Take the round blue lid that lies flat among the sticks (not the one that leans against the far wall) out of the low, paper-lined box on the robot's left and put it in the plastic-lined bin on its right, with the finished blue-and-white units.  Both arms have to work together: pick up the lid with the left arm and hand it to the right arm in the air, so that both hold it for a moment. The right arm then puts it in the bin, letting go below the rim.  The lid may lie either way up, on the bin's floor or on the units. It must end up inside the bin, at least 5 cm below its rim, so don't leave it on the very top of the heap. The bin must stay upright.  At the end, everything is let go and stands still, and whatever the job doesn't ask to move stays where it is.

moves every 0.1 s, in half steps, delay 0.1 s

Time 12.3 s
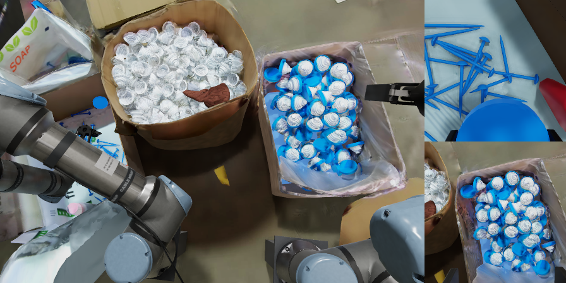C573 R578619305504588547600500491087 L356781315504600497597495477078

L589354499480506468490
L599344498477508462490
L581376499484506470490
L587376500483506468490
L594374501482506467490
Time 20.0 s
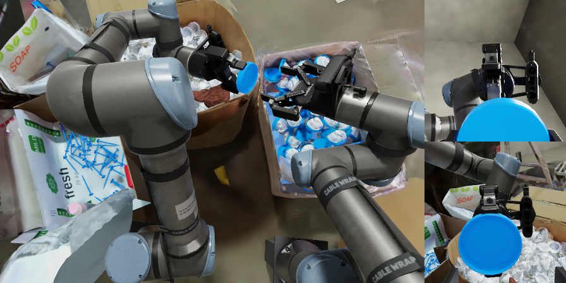C573 R523643327423536552556502583087 L515643330579466449471406518078

R493504488508494502500
R496502493
R498502496
hold
hold
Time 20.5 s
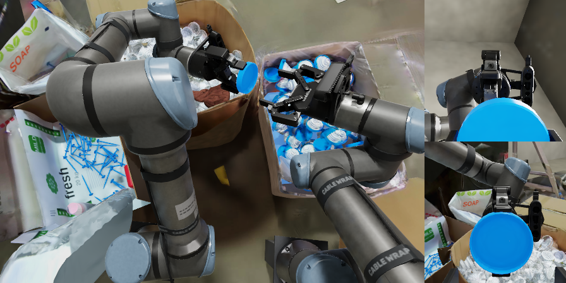C573 R522643325421534551554499584087 L515643330579466449471406518078

hold
hold
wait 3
R493500504
R486498508
R486498508
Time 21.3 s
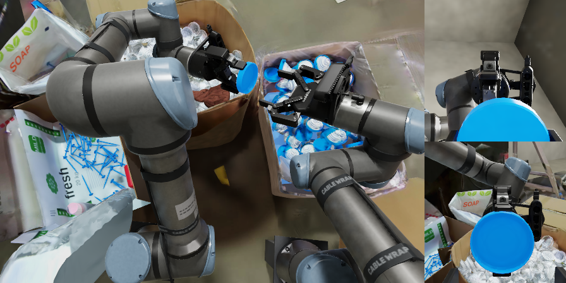C573 R522643325421534551554499584087 L515643330579466449471406518078

R482496512499500498500
R478494514
R482496512
R480496513
R478498514
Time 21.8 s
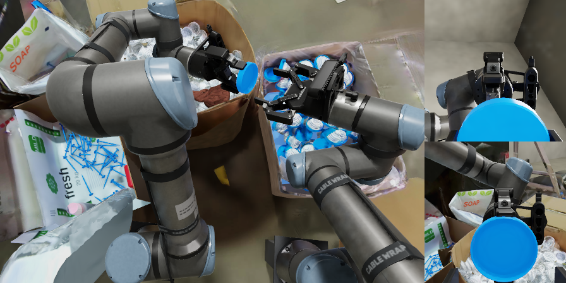C573 R519643327421534551554499584087 L515643330579466449471406518078

R482498512
R480498513
R480498513
R483498511
R483500511
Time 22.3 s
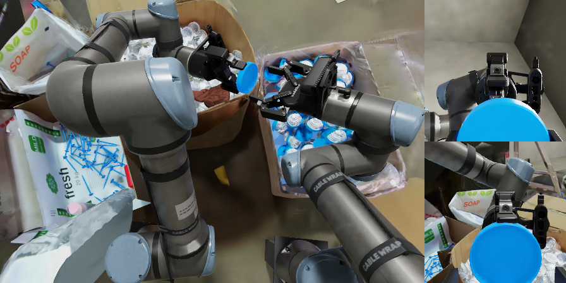C573 R516643328421535550554500584087 L515643330579466449471406518078

R483502511
R483502511
R483504511
R483504511
R485504510
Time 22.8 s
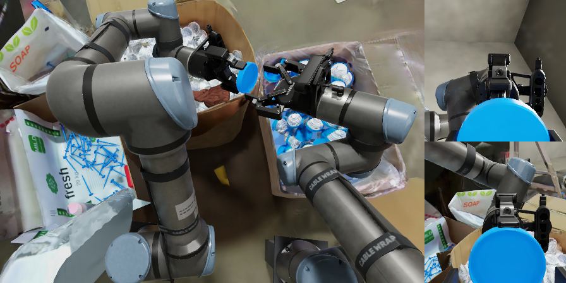C573 R513644330421535550554500584087 L515643330579466449471406518078

R488502511
R490502510
R490502510
R490502508
R492502507
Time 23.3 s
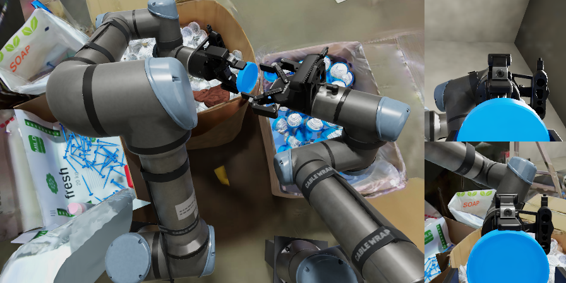C573 R511645331421535550554500584087 L515643330579466449471406518078

R492500507
R492500507
R494500506
R494500506
R494500506
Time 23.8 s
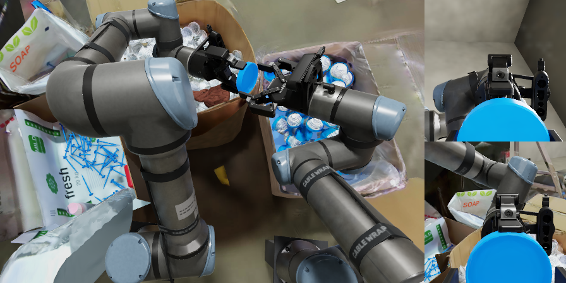C573 R510645332421535550554500584087 L515643330579466449471406518078

R495500507
R495500507
R495500507
R494500506
R494500506
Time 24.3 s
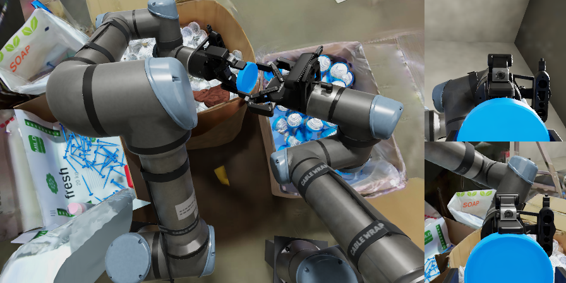C573 R509645332421535550554500584087 L515643330579466449471406518078

R494500506
R496500505500498500472
R497500504500498500472
R497498504500500500472
hold
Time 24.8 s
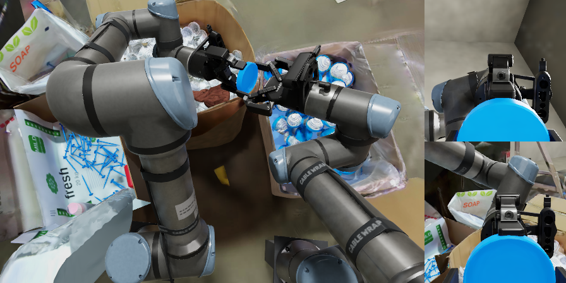C573 R509646333421535550554500584077 L515643330579466449471406518078

R498500501500500500483
R498500501500500500484
R498500501500500500484
hold
R500500500
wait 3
L501500502
hold
L501500502500500500514
L499500503500500500510
L499502503500500500510
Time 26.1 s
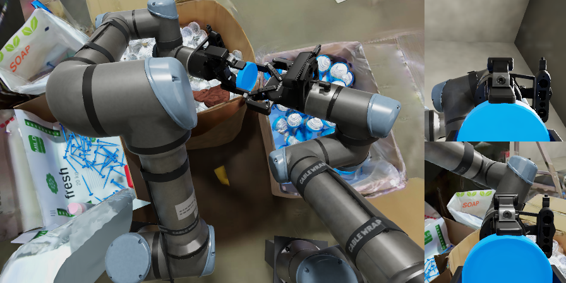C573 R509646333421535550554500584077 L515643330579466449471406518078

L497502504500500500510
L490504508500500500508
L482508512
L475510516
L469514519
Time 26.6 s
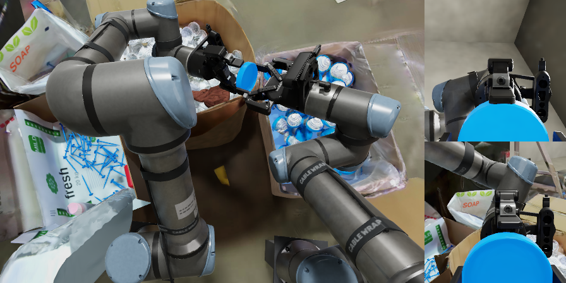C573 R509646333421535550554500584077 L514644331579466449471406518088

L462500523
L457488526
L449472532
L442458536
L442456536
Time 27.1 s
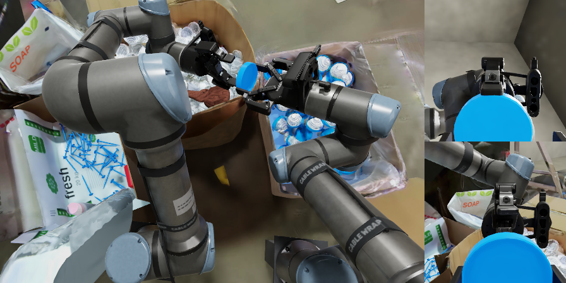C573 R509646333421535550554500584077 L508642335579466449471406518087

L444456535
L457468526
L471478518
L482488510
L491494505
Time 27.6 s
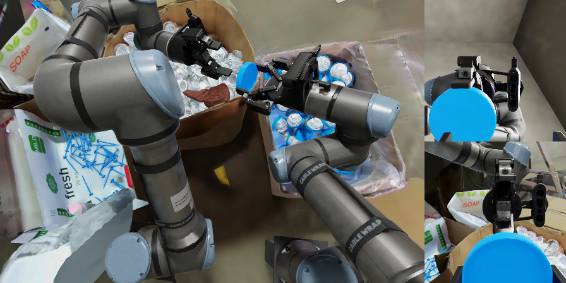C573 R509646333421535550554500584077 L501637339579466449471406518087

L495498503
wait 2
R509516513496504497490
R534564545486514492490
R577638590469530481490
R632728628450548471490
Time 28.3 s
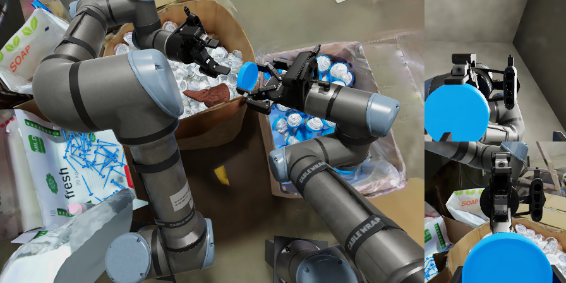C573 R511650336423538552556501583077 L500637339579466449471406518087

R620702610454542475490
R669772613440554465490
R635710576453542473490
R689784565439552463490
R650722541452540471490
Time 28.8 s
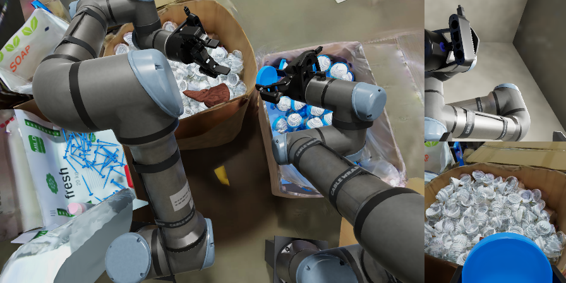C573 R532684353445563554576511565077 L500637339579466449471406518087

R614666524465530478490
R663730502450538471490
R630680495460530476490
R696766463440542465490
R658712464452532471490
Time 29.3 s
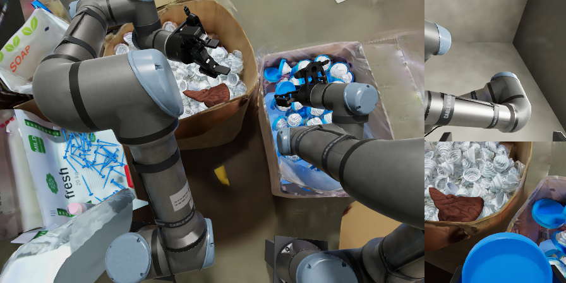C573 R554717355465582545588512546077 L500637339579466449471406518087

R703768421437538464490
R655704429451530472490
R681738389439532467490
R636676407454524475490
R650692379446526473490
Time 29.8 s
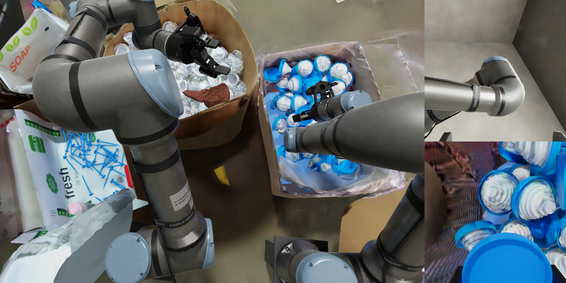C573 R581752344486596523596507527077 L501637339579466449471406518087

R642680368449524473490
R610640392459518479490
R586610407466514484490
R553568439479508491490
R530540463488506495490
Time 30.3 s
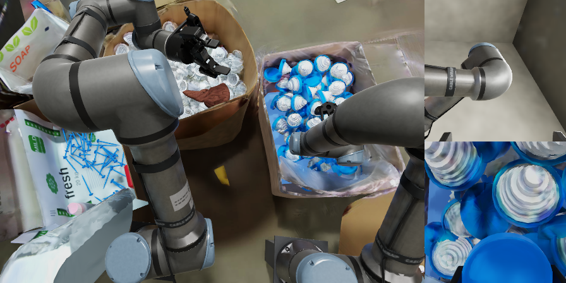C573 R597772330498600504599501517077 L501637339579466449471406518087

R516522480494502497490
R508510489
R504506495
R503502496
hold
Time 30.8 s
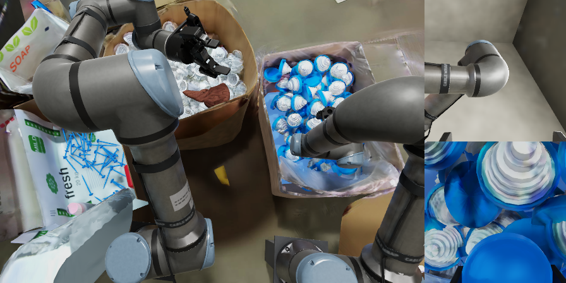C573 R599776326500600500599500516077 L501637339579466449471406518087

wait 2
R502504499
R502506499
R502508499
R502508499
R500508500
R500508500
R501508502
R501508502
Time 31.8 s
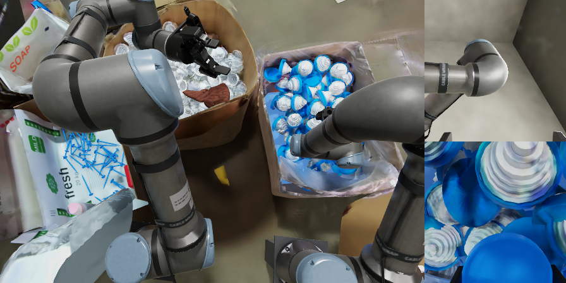C573 R599777326500600500599500516077 L501637339579466449471406518087

R501508502
R501508502
R501510502
R500510500
R500510500
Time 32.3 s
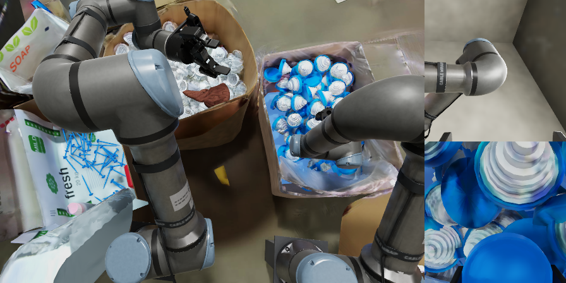C573 R599778326500600500599500516077 L501637339579466449471406518087

R500508500
R501508502
R501508502
R501508502
R501510502
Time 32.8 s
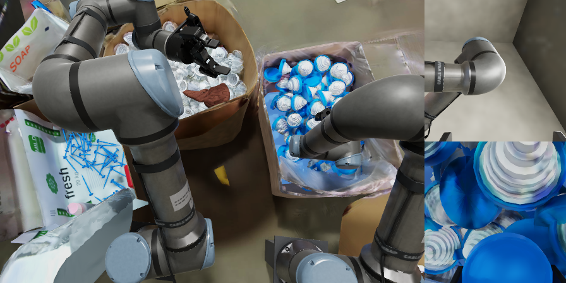C573 R599780326500600500599500516077 L501637339579466449471406518087

R501510502
R500510500
R500508500
R500508500
R501508502
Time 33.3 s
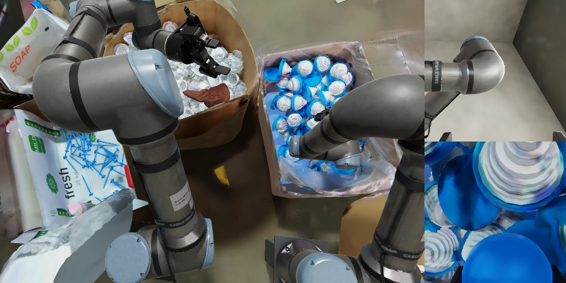C573 R599781326500600500599500516077 L501637339579466449471406518087

R501508502
R501508502
R501510502
R500510500
R500500500
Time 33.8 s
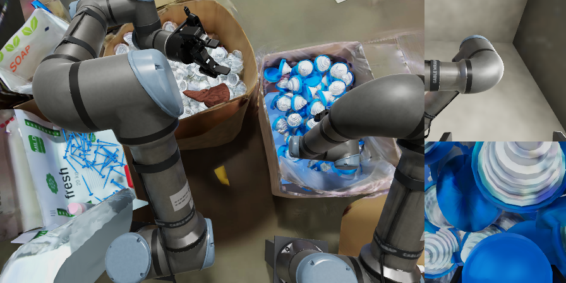C573 R599782326500600500599500516077 L501637339579466449471406518087

R500500500
R500496500
R497496499
R497496499
R498496501
hold
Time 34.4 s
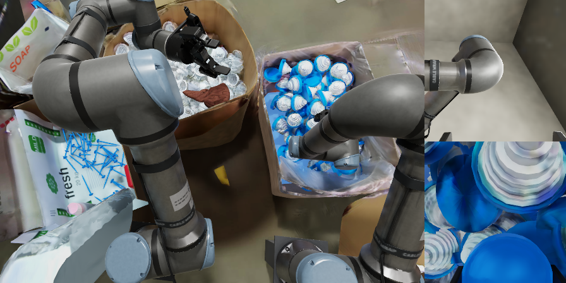C573 R599782326500600500599500516077 L501637339579466449471406518087

R498494501500500500514
R500492500500500500511
R500490500500500500511
R500488500500500500511
R500478500500500500510
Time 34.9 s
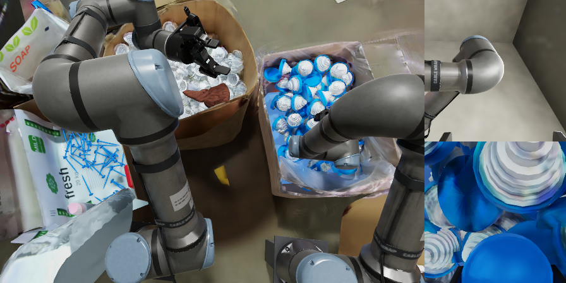C573 R599781326500600500599500516088 L501637339579466449471406518087

R500468500
R500442500
R500418500
R500382500
R500354500
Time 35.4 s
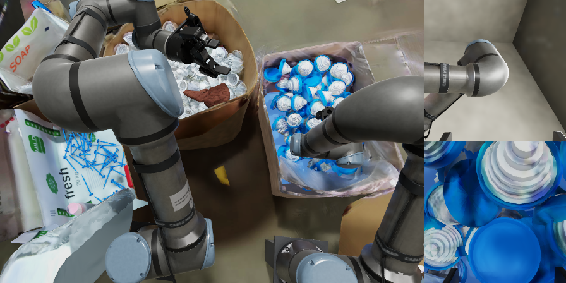C573 R599773326500600500599500516087 L501637339579466449471406518087

R500330500
R500316500
R499356498
R499358498
R499358498
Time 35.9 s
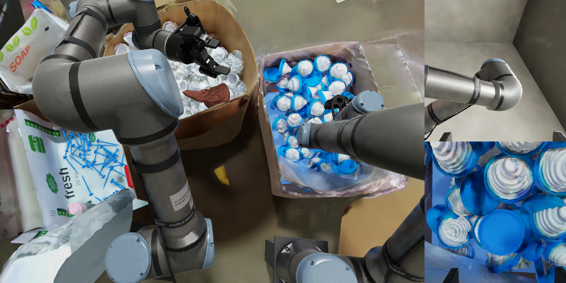C573 R599749327500600500599500516087 L501637339579466449471406518087

R499368498
R499378498
R500410500
R500442500
R500466500
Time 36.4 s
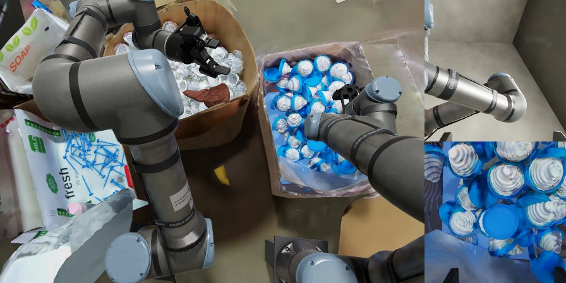C573 R599732326500600499599500516087 L501637339579466449471406518087

R501482502
R501490502
R499494503
R499496503
hold
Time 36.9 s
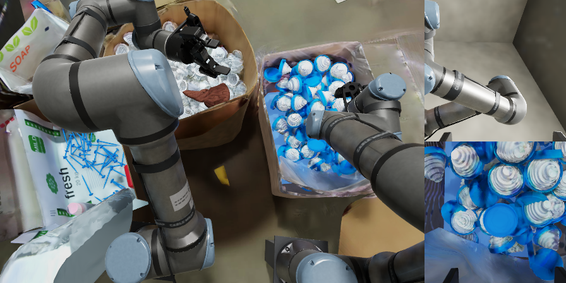C573 R599730326500600499599500516087 L501637339579466449471406518087

hold
hold
hold
hold
hold
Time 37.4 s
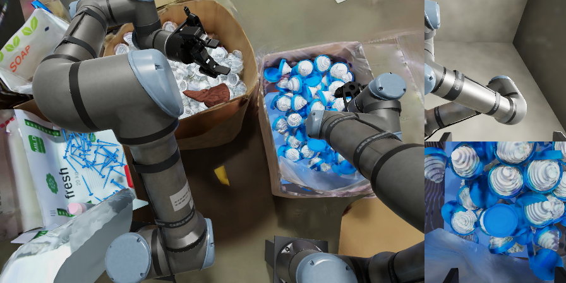C573 R599730326500600500599500516087 L501637339579466449471406518087

hold
hold
hold
hold
hold
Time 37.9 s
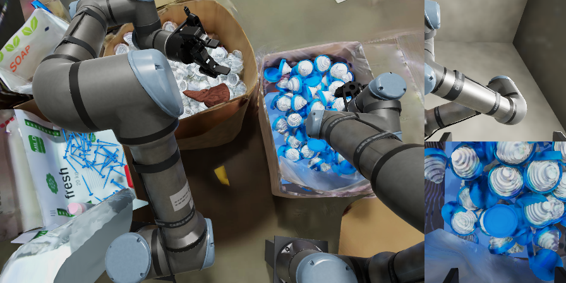C573 R599730326500600500599500516087 L501637339579466449471406518087

done
